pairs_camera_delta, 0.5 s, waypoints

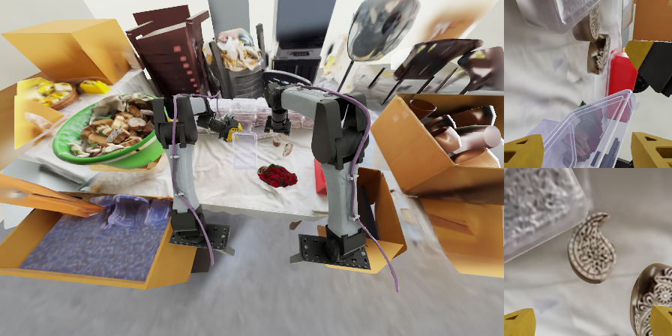R 124 -173 690, 13 24 96, 97 16 -17, 62. L -66 -168 691, 92 26 28, 38 -51 -77, 48. Camera 569, -5 -58 -81

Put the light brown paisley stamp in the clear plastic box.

R: position x=+4 y=+2 z=+6 rotation rx=-0.5 ry=-0.2 rz=-0.8 grip=+1 | L: position x=+0 y=+0 z=+0 rotation rx=-0.1 ry=+0.0 rz=-0.1 grip=+1
